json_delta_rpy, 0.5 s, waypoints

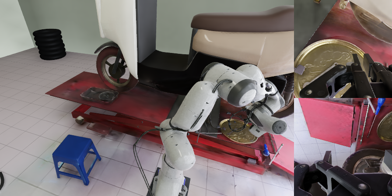R 348 -382 397, 49 1 -87, 0 100 2, 89. L 539 -69 172, 84 11 -54, 25 -95 18, 15. Camera -527 258 900, 78 31 -54, 37 -93 0

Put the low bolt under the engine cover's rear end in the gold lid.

{"left": {"position": {"x": 21.3, "y": -54.9, "z": 2.3}, "rotation": {"roll": 21.0, "pitch": -13.8, "yaw": -14.2}, "grip": 0.18}}
